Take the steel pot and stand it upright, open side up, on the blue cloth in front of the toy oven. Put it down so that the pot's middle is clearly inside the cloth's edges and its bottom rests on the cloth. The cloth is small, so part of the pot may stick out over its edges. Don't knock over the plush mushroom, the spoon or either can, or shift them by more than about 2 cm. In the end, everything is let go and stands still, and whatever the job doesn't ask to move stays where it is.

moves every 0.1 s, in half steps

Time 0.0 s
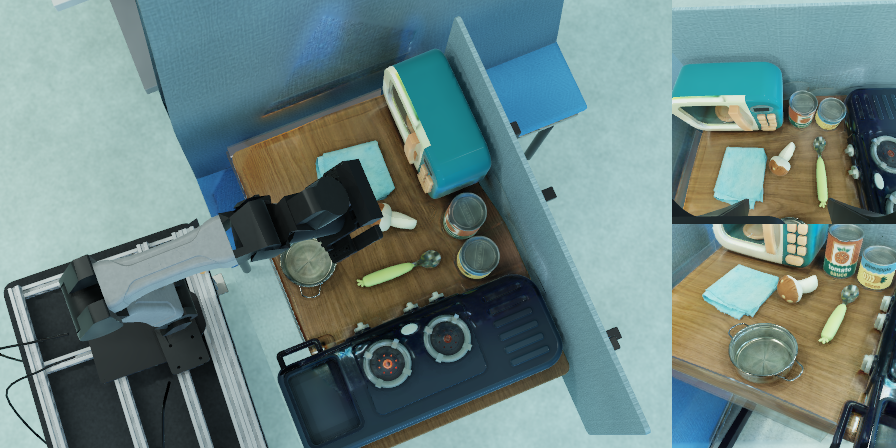C579 R513908331567568529539501408075

R492522484496488508492
R485544469494476515493
R476566455491466522493
R464588455490458531494
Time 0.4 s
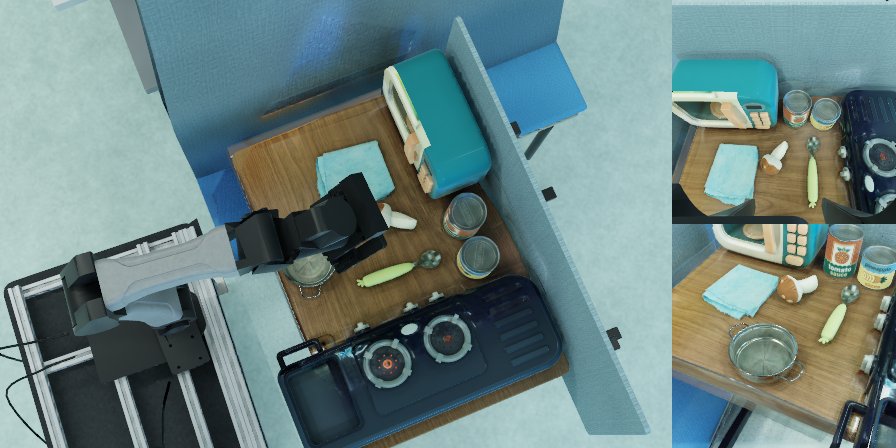C579 R515909325565569532544501410060

R451606462488452538490
R446618466487448542500
R442624467487448547490
R438622466488448546500
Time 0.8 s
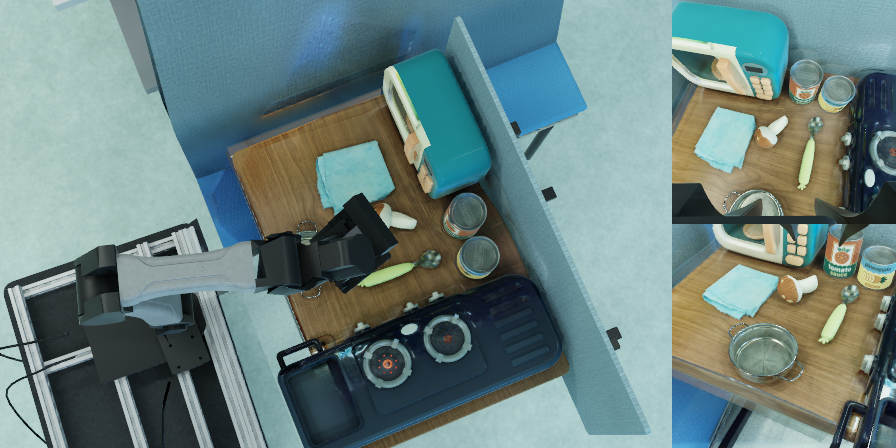C579 R513920317549578539560502420046

R439612470490450544490
R440600474492454539500
R442588480493460536500
R447568488497472528500
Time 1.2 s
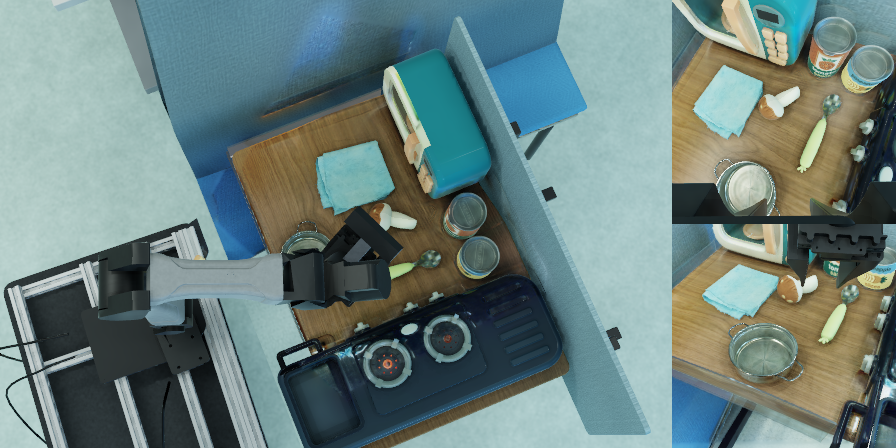C579 R510931313532585542573505432040

R451560492499476528492
R453556493498480526493
R457556492499482528500
R457554492499484528500
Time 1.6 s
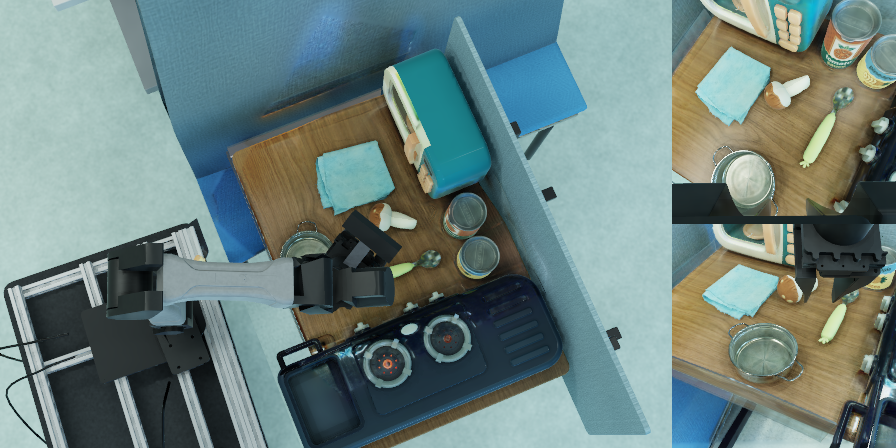C579 R508935311526587543579507439033

R457550492498486526500
R458546493498488526500
R458544493500488523500
R458544493500488525500
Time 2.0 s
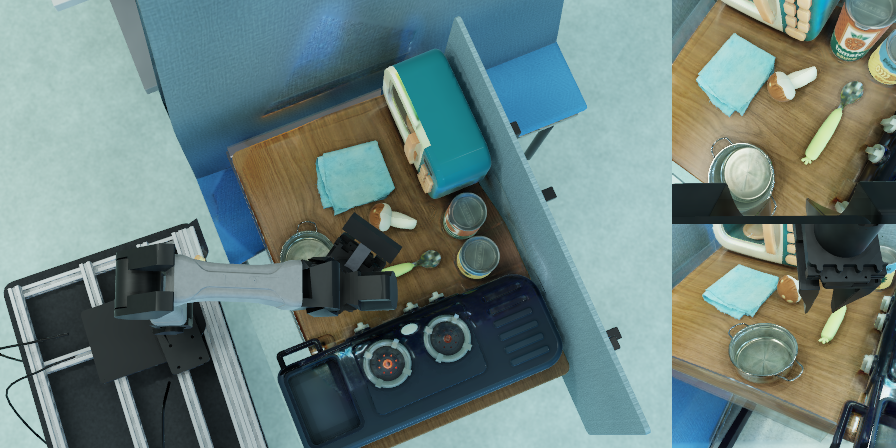C579 R508938310521588543581508443033

R458540495500492523500
R459536497501494523500
R460530501501496521500
R460530501501496521500
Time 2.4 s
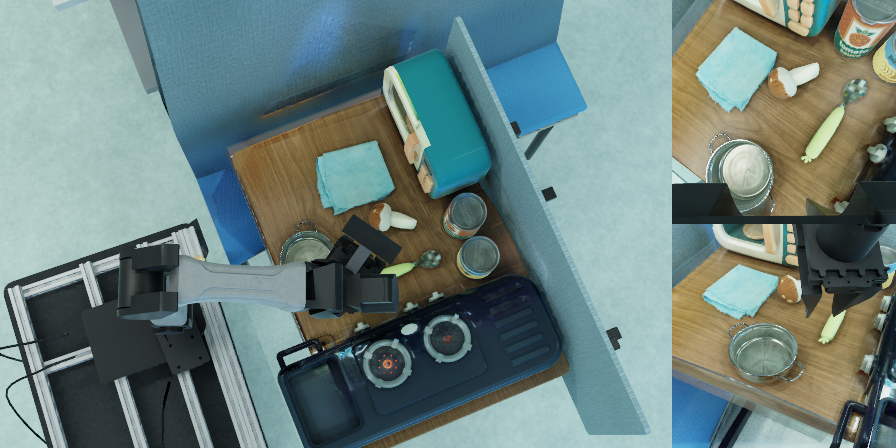C579 R507939309519588543583509444033

R460530501501498521500
R460530501501498521500
R464526500502498518500
R475516500503498514500
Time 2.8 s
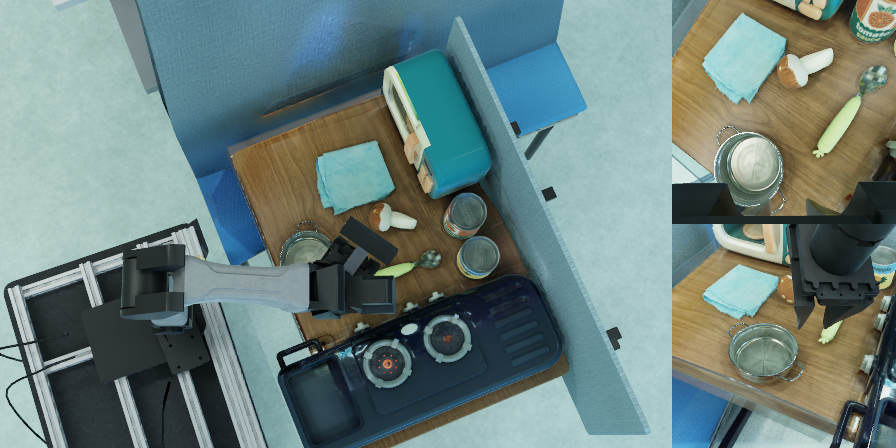C579 R503942309512589543582515445033

R490504501502500506500
hold
hold
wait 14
R505518509
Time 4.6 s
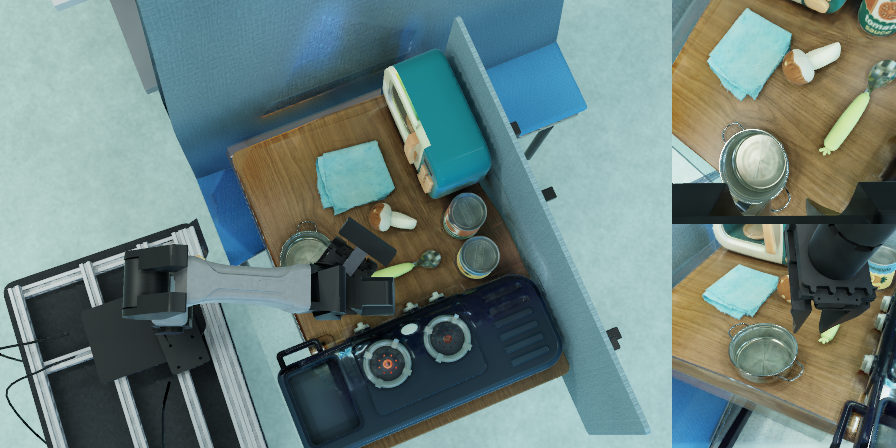C579 R502942310510589544582517445033

R508538516
R507556521
R505566526
R508562523
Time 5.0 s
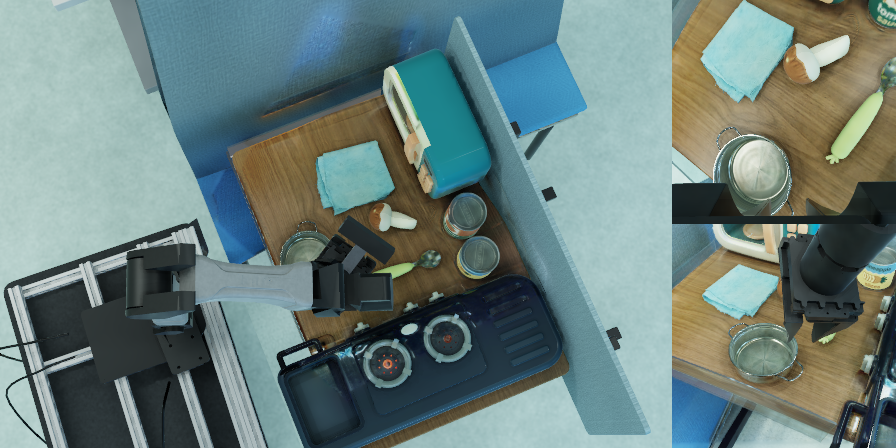C579 R501949312509589544581519445033

R511552520
R513542514
R513538513
R510534509
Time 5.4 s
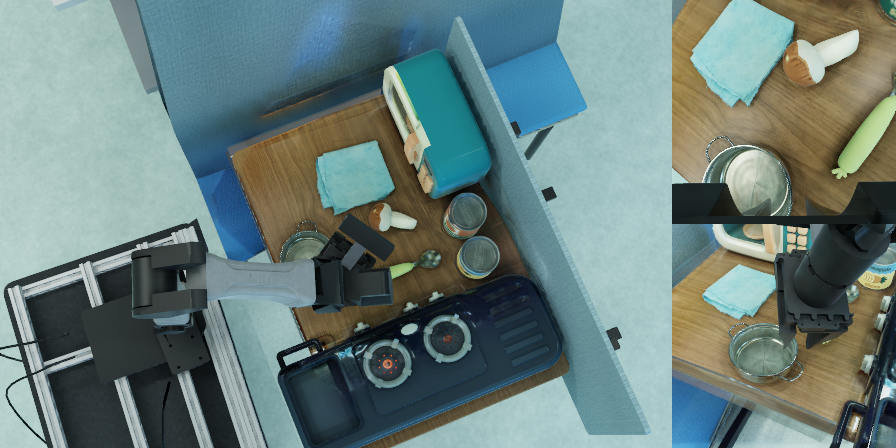C579 R502955314511589544581518445033

R505532509
R503528508
R502524506
R501520502
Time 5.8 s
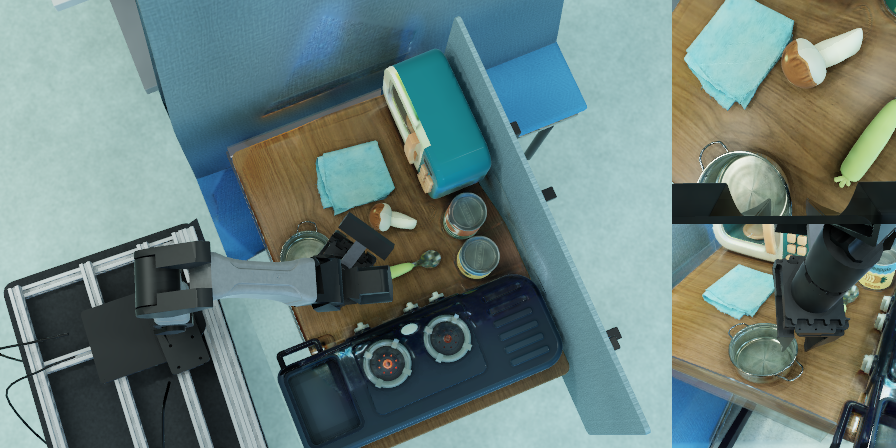C579 R502957315511589545581517445033

R498516501
R498514501
R496514501
R498512501
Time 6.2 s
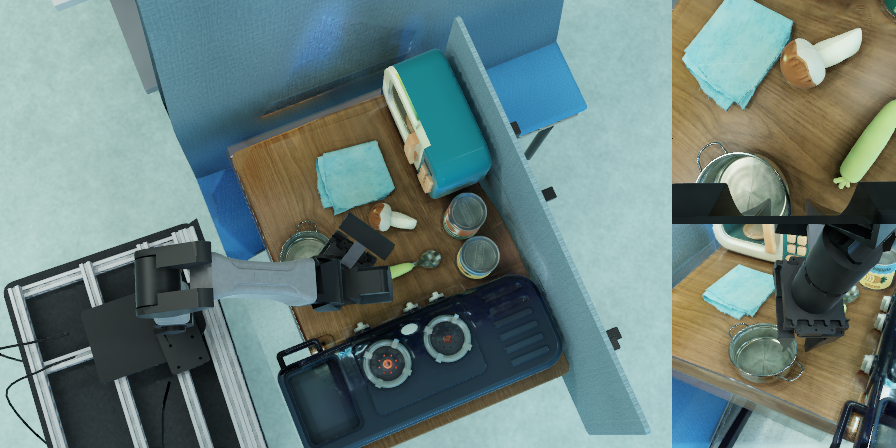C579 R502958315512589545581517445033

R498512501
R497512499496498501467
R497508499496498501467
R499504496496500501482
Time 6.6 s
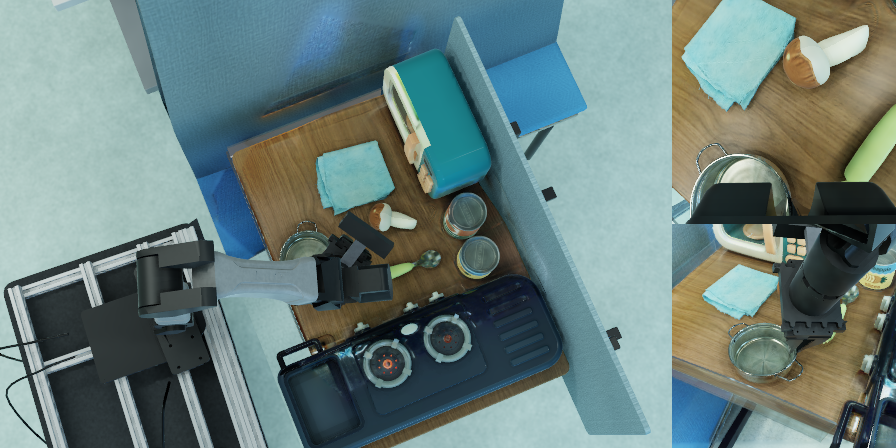C579 R502959316511589545582518445004

R501502496
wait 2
R501488497
R501476497
R504450505498516501496
R508424510498532501496
R514414523499546498496
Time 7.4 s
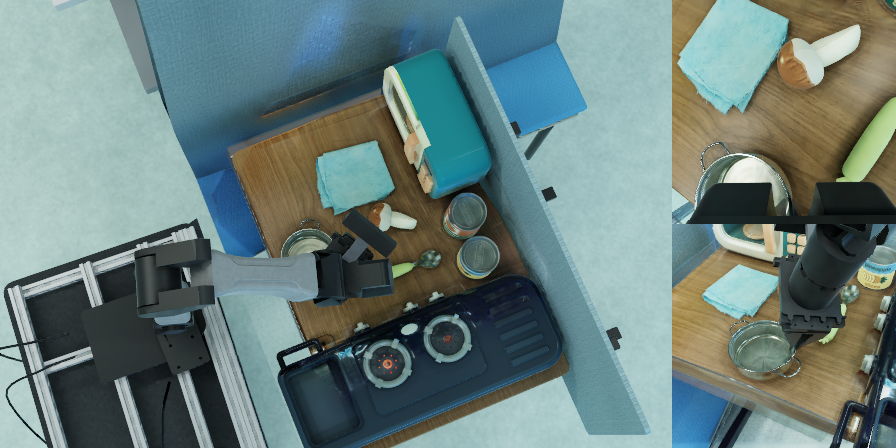C579 R502956316513590541577517439004

R521408531501552496496
R515430525503542497496
R506452513504528501496
R501466502504518501496
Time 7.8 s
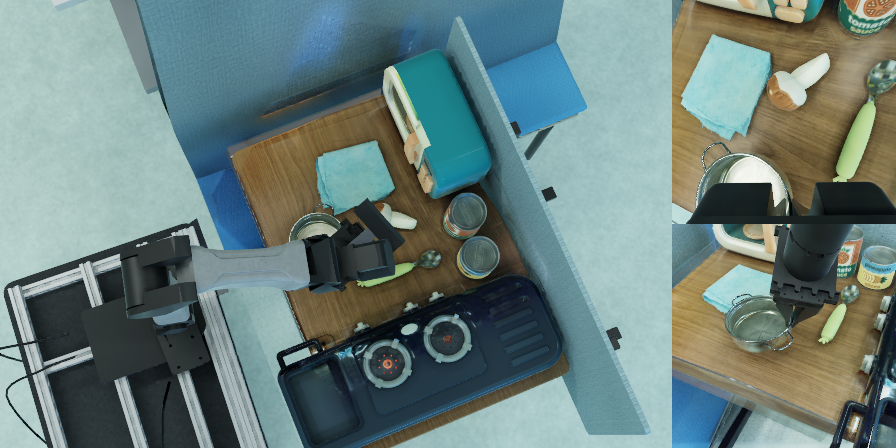C579 R504950320520590538566516427004

R500468500504510499496
R502468499503506497496
R503468501503504497496
R503470501503504497496
